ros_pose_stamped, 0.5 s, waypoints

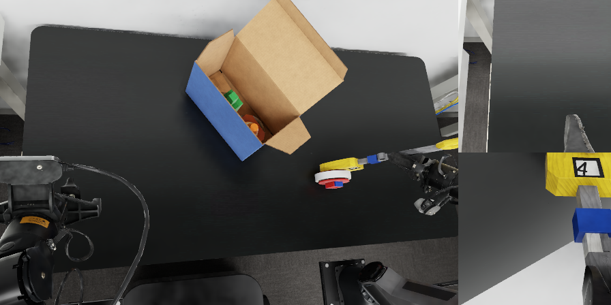R 273 -404 185, 59 40 -70, 7 84 54, 16. L 259 317 268, 56 -3 -83, -6 -100 0, 35. Camera 163 197 850, 22 -27 -94, -12 -96 25
right_pose: {position: {x: 0.2735, y: -0.4040, z: 0.1848}, orientation: {x: 0.119, y: 0.915, z: 0.256, w: 0.290}}
right_gripper: {position: 0.0156}
left_pose: {position: {x: 0.2591, y: 0.3169, z: 0.2684}, orientation: {x: 0.955, y: -0.030, z: 0.294, w: 0.009}}
left_gripper: {position: 0.0354}

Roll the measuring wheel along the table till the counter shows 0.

right_pose: {position: {x: 0.2897, y: -0.3320, z: 0.1818}, orientation: {x: -0.006, y: 0.926, z: 0.281, w: 0.253}}
right_gripper: {position: 0.0000}
left_pose: {position: {x: 0.2590, y: 0.3170, z: 0.2682}, orientation: {x: 0.955, y: -0.026, z: 0.294, w: 0.008}}
left_gripper: {position: 0.0362}
